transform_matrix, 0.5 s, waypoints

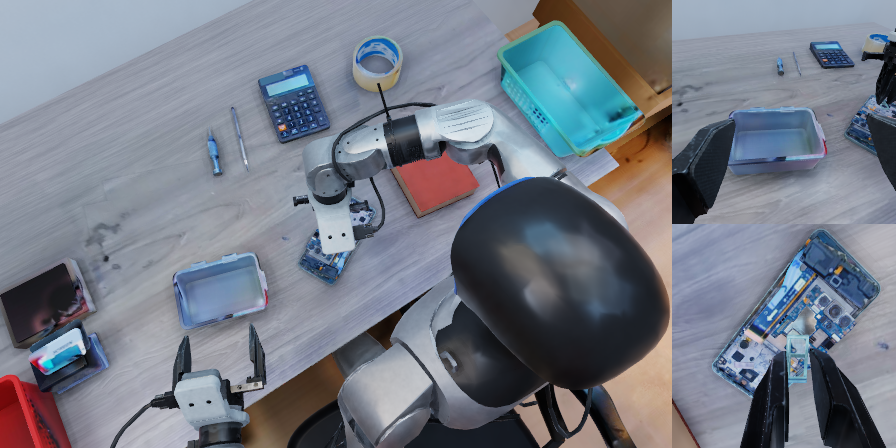R 243 46 57, -20 6 -98, 39 92 -2, 13. L 166 274 161, 89 -40 -24, -39 -92 6, 82. Camera 47 167 791, 26 -16 -95, -54 -84 0
right matrix: -0.897 0.392 -0.204 0.243 0.387 0.920 0.063 0.046 0.212 -0.022 -0.977 0.057; gripper: 0.013
left matrix: 0.245 -0.395 0.886 0.166 -0.045 -0.917 -0.396 0.274 0.969 0.058 -0.242 0.161; gripper: 0.082

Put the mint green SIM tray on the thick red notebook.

right matrix: -0.898 0.391 -0.202 0.243 0.382 0.920 0.086 0.053 0.220 0.000 -0.976 0.067; gripper: 0.000
left matrix: 0.245 -0.395 0.886 0.166 -0.045 -0.917 -0.397 0.274 0.969 0.057 -0.242 0.162
